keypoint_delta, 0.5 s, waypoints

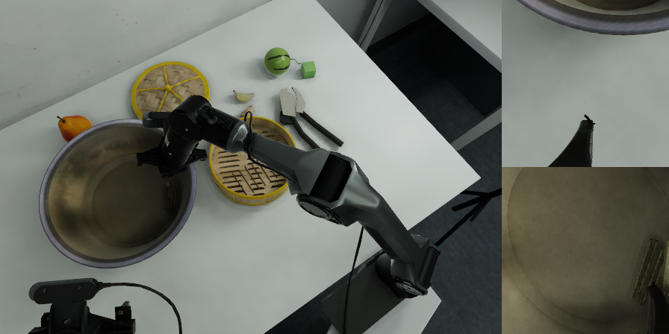R -185 686 245, -40 91 -14, 87 42 25, 6. L -251 601 -38, -11 94 34, 99 9 7, 77. Camera 783, 1 94 35, 100 -1 0

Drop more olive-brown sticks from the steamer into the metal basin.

R502496498506503502494497498 L500499501505502497496501499
